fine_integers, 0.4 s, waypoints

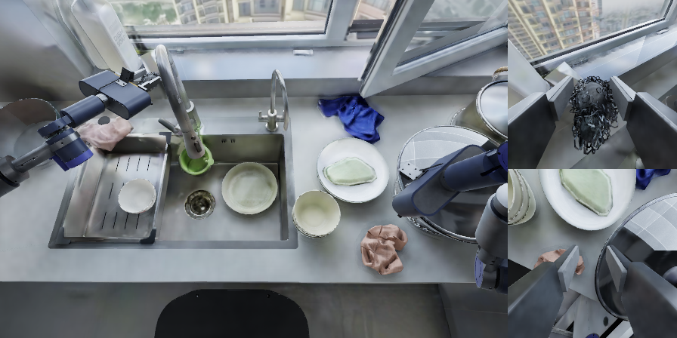R 441 -443 365, 21 -4 -98, 61 -78 16, 33. L 813 219 354, 83 -41 -38, -49 -86 -13, 45. Camera 227 -117 965, 42 3 -91, 1 -100 -3
44055,-44302,36549,28501,10068,2837,3334,81256,21875,35427,23667,-7395,16329,4493

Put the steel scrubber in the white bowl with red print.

44051,-44293,36543,28502,10070,2836,3386,66345,27950,32769,26084,-10368,10708,4021
